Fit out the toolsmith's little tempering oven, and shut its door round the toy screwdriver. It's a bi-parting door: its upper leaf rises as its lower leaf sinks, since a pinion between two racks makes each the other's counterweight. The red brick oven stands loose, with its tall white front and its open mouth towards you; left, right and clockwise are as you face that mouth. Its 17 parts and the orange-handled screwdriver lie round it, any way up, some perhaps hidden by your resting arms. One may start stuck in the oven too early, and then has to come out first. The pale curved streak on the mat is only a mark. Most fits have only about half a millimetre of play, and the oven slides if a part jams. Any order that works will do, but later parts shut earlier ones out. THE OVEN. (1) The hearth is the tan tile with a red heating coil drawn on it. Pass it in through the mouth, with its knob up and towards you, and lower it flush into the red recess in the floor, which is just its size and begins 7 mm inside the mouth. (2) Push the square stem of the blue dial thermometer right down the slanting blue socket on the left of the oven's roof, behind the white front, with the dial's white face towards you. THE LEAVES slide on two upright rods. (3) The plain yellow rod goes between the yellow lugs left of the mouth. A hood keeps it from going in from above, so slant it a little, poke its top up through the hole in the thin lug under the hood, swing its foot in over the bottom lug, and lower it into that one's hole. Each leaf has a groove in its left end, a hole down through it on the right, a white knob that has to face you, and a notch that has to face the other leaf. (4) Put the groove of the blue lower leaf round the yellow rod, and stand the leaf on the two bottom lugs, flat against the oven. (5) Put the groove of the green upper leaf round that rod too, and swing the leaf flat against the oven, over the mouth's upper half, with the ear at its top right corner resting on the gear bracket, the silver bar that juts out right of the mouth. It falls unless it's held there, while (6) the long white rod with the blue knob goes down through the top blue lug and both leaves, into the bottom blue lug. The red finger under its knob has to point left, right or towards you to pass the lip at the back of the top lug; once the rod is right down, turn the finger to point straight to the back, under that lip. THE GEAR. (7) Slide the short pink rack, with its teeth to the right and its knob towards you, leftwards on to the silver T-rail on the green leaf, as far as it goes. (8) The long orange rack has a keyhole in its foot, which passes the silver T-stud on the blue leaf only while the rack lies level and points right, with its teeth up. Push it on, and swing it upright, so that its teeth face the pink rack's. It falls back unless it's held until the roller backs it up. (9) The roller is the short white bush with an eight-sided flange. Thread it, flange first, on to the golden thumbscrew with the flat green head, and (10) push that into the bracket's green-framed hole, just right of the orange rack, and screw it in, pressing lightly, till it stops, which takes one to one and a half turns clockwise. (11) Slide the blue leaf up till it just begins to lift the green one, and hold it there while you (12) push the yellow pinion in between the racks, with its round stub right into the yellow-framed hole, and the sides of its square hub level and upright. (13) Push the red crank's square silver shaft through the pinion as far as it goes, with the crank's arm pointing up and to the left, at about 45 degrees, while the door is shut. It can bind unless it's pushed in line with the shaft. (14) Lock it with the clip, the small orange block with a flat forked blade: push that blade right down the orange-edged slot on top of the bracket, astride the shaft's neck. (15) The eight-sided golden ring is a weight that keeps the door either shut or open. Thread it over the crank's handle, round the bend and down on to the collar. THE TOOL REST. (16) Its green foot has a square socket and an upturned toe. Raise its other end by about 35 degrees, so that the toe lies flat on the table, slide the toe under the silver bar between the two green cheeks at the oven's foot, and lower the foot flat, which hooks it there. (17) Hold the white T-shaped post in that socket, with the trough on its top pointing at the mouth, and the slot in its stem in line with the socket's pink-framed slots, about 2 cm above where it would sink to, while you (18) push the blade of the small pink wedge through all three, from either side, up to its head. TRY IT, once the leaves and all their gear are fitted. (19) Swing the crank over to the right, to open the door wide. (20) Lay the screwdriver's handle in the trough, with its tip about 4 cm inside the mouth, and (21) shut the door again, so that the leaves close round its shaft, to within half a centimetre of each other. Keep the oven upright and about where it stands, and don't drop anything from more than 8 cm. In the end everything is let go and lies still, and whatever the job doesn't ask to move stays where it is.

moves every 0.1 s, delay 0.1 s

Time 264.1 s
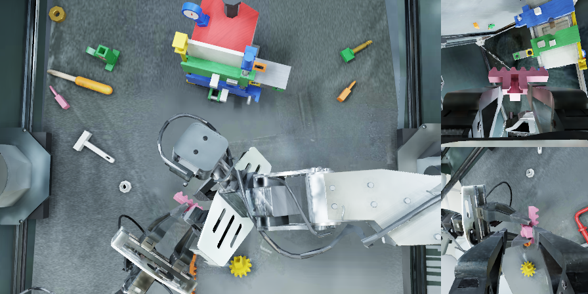C586 R486622235437576487543549576029 L487634234558512581575531441024

R499490500 L482475509515513502490
R499490499 L491485505507506500490
R499490499 L496492501503503499490
R499490499 L497493501
R499490499 L497493501
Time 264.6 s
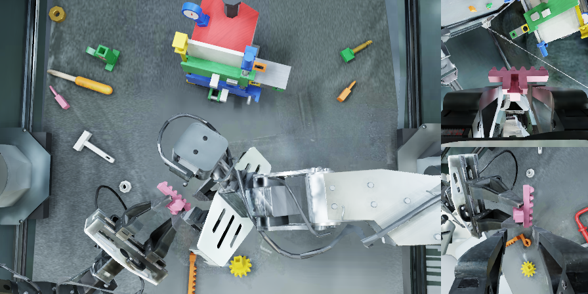C586 R486621235436576487543549576029 L481628236569502572564545438024

R499490499 L498493500
R499490500 L497493501
R499491499 L497493501
R499490499 L497493501
R499490499 L497494501
R499490499 L498493500
R499490499 L498495500
R499490499 L498496501
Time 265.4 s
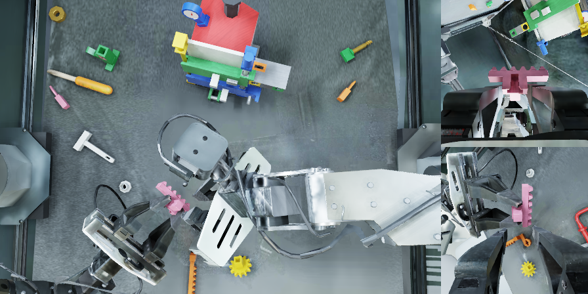C586 R486621235436576487543549576029 L481627236570502572564545437024

R499491499 L498495501
R500492500 L498496501
R500492500 L499496501
R500492499 L498496501
R500492500 L499496501
R500492499 L498496501
R500492500 L499496501
R500492500 L498496501
R500492499 L499496501
R500493499 L498496501
R500493500 L498496501
R500493500 L499496501
R500495499 L498496501
R501496500 L498496501
R500496499 L498496501
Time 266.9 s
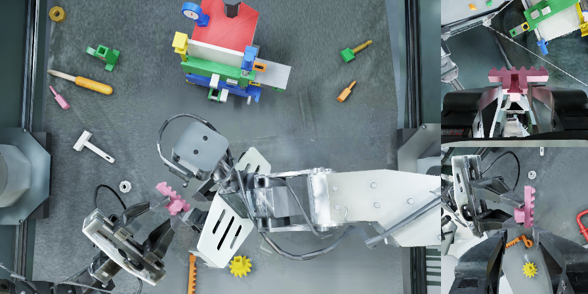C586 R486620235435575487542549576029 L481627236570501572563545437024

R500496500 L498496501
R500497499 L498496501
R501498500 L498496501
R499501500 L498496501
R496503500 L498496501
R495506500 L498496501
R494509500 L498496501
R494510500 L499496501
R495509500 L500497500
R496508500 L500499500
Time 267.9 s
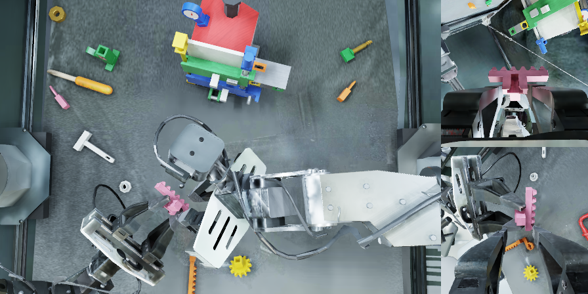C586 R484621235434574487541550576029 L481626236570501571564545437024

R496508501
R496508500
R495508500
R495508500
R495508500
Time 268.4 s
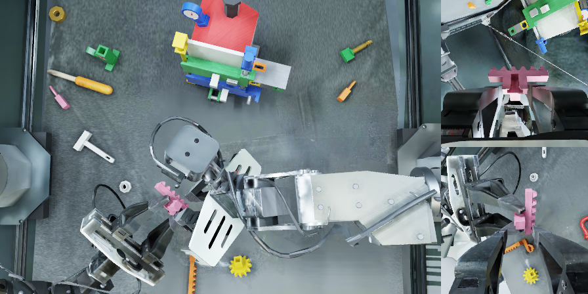C586 R482623235434574487541550576029 L481626236570501572564545437024

R497506500
R497506500
R496506500
R495508500
R495507500
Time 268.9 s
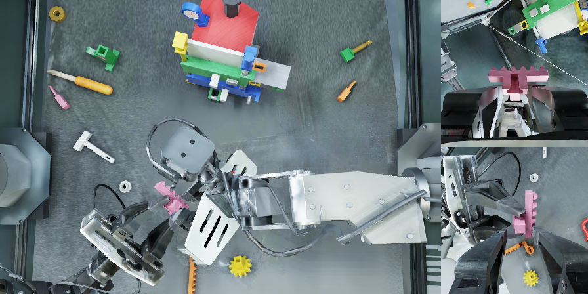C586 R481625234434574487541550576029 L481626236570501572564545437024

R496507500
R497506500
R498504500
R498503500
R499504500
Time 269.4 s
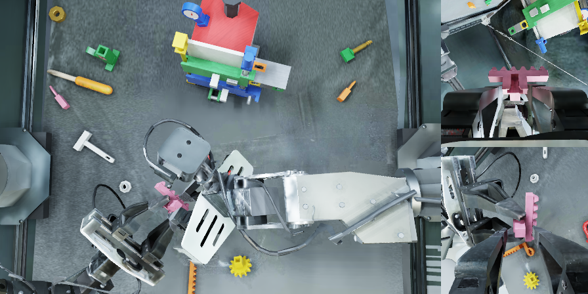C586 R480626234434574487541550576029 L481626236570501572564545437024

R499503500
R499504500
R499504500
R499503500
R499502500
R500503500
R500503500
R500503500
R499502500
R500503500
R500503500
R499502500
R500503500
R500503500
R499502500
R500503500
R500503500
R499502500
R500503500
R500503500
R500503500
R499504500
R500505500
R499504500
R500504500
R501504501
R501504500
R501504500
R501504500
R501504500
R501505500
R501504500
R501504500
R501503500
R501503500
R501503500
R501503500
R501503500
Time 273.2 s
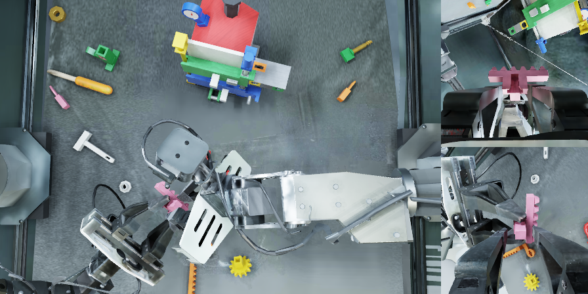C586 R480627234434574487541550576029 L481626236570501572564545437024

R501502500
hold
hold
hold
R500500500500500500471
R500501500501500499471
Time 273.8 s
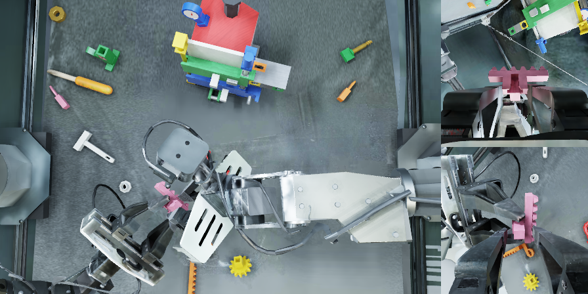C586 R480627234434574487541550576023 L481626236570501572564545437024

R500501500500500499483
R500501501500500499489
R500501501500500499490
R500501501501500499490
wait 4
R501502501
hold
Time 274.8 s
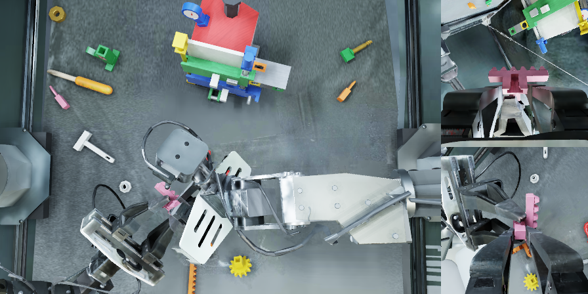C586 R480627234434574487542550576011 L481626236570501571563545437024

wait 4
L500500500500500500515
L500499500499499500515
L500499500500499500512
R499497500
R499497500
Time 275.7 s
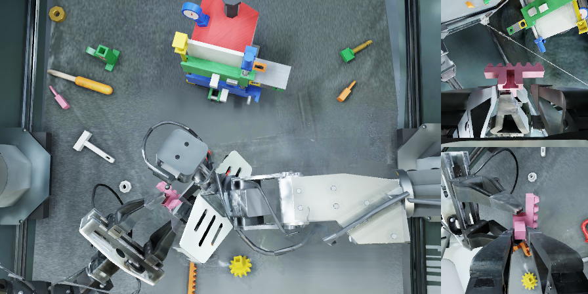C586 R480628234436576488542548577011 L481626236570500572564545438037

R499498500 L501502499
R499498500 L501502499
R499498500 L493502492
R499498500 L486501485
R499498499 L480500478498499499500
R499497499 L477500477496498498500
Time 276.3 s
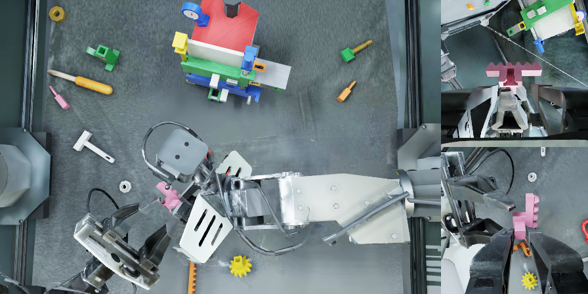C586 R480628234436576488542548577011 L478626234569501572564545438037

R507490502501502501490 L473500481489489494500
R515482504503504501490 L470502484482482491500
R522481513512513501490 L469503492476474489500
R525486519520521500490 L469504499473470487500
R523501527528527500490 L470504504471468486500
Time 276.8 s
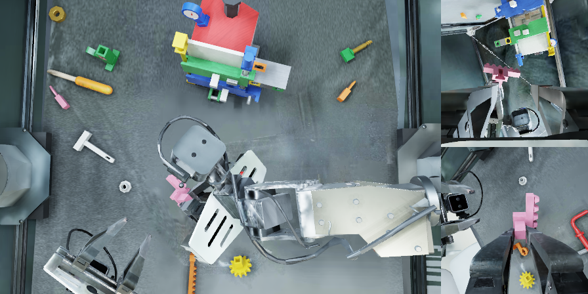C586 R485625238436576501552543574011 L466626227551512585582522448037

R519511533532529499490 L472504507471468486500
R516518537534531499490 L473504509470467486500
R515524538535532498490 L475502511469466485500
R515524536535533498490 L475501510469467485500
R515521534534533499490 L476501509469467484500
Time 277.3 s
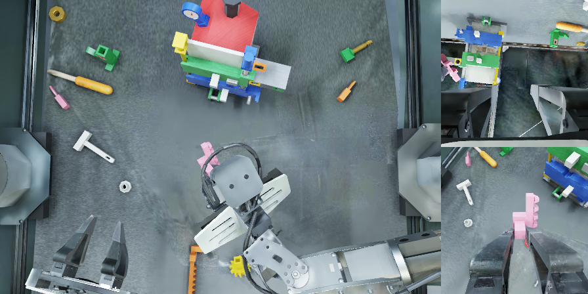C586 R493633251452564560584513553011 L454627230513543589599486492037

R515517531534533499490 L475501507469467484500
R516515530533534500490 L476501506469467484500
R518513530532534500490 L477501505468467484500
R519511533532534500490 L477502504468467484500
R518507538528530500490 L476503504469467484500
